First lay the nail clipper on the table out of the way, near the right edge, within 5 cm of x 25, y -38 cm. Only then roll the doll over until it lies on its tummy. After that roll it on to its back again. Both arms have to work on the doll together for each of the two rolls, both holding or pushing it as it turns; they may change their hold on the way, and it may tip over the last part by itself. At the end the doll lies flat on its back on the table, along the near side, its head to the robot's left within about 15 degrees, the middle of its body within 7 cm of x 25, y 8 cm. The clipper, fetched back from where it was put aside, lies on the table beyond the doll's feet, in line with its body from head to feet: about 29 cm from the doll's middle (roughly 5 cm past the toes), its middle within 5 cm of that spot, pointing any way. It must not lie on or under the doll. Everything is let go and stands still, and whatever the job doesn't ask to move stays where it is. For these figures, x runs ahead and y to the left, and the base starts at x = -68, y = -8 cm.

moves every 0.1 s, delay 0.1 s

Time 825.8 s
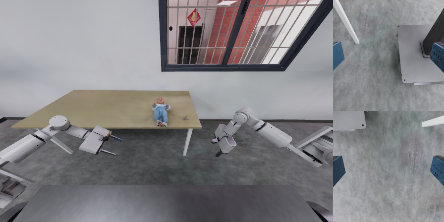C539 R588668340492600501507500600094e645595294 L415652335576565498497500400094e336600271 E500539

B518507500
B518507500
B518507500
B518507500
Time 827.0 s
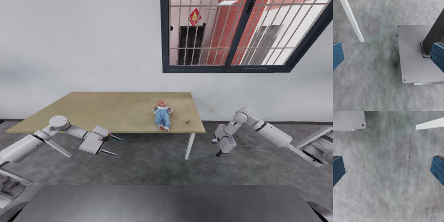C540 R589667339492600501507500600094e646595294 L416651333576565498497500400094e337599270 E500539

B518507500
B518507500
B518507500
B519507500
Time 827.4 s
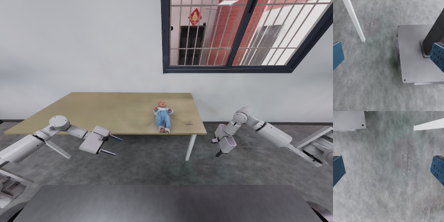C539 R587669346492600501508500600094e643596300 L414653343576565497496500400094e334601280 E500539

B519507500
B518507500
B518507500
B518507500
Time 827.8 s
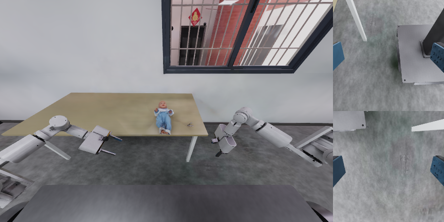C539 R587668340492600501508500600094e643596295 L414652337576565497496500400094e334600274 E500539

B518507500
B518507500
B518507500
B518507500
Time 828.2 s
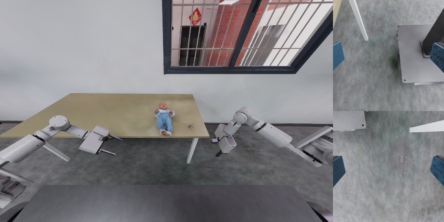C539 R590665340492600501508500600094e647593295 L417649336576565497496500400094e337597273 E500539

B518507500
B518507500
B518507500
B518507500
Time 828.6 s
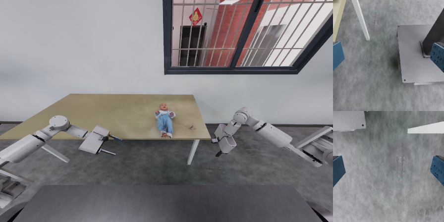C540 R594667338492600501507500600094e651595293 L420651332576565498497500400094e342599268 E500539

B518507500
B518507500
B518507500
B518507500
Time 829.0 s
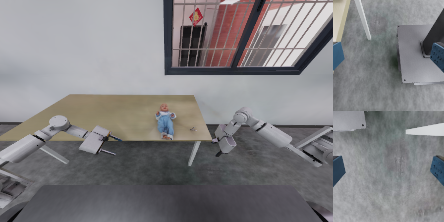C540 R589668339492600501508500600094e645595293 L415651336576565497496500400094e335600273 E500539

B518507500
B518507500
B518507500
B518507500
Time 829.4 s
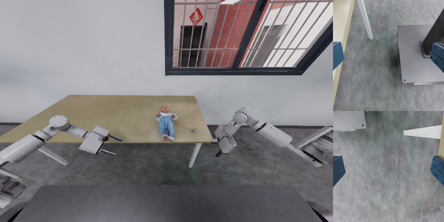C539 R587666339492600501508500600094e643594293 L413650336576565497496500400094e334598273 E500539

B518507500
B518507500
B518507500
B518507500
